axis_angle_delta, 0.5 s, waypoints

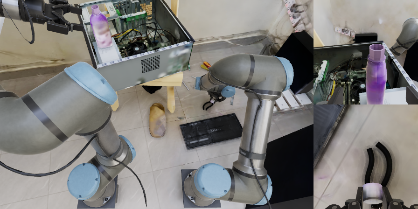R 587 -439 59, -8 5 -100, 73 69 -2, 29. L 472 225 767, 21 -90 -37, -97 -23 0, 88. Camera -113 -17 1182, 51 -2 -86, -1 -100 2

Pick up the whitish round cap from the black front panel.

right position: -0.8 -4.1 0.2; rotation: -0.71 -0.69 -0.11 18.0; gripper: 0.0
left position: 0.0 0.0 0.0; rotation: -0.39 0.91 0.17 0.1
